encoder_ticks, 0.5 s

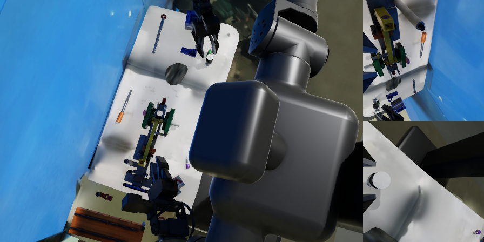R joints -19 -73 61 -72 -3 -54 60, 183 -376 55, -36 53 -77, 83 56 1, 38. L joints 36 61 -22 -140 73 12 11, 212 66 159, 46 -73 -50, -33 -66 67, 27. Camera 124 99 1150, 6 -18 -98, -95 -32 0
1830,1215,2746,1230,2012,1438,2731,38,2454,2738,1793,450,2873,2186,2170,27

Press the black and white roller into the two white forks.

1843,1233,2751,1229,2041,1453,2701,38,2454,2738,1793,450,2873,2186,2170,29
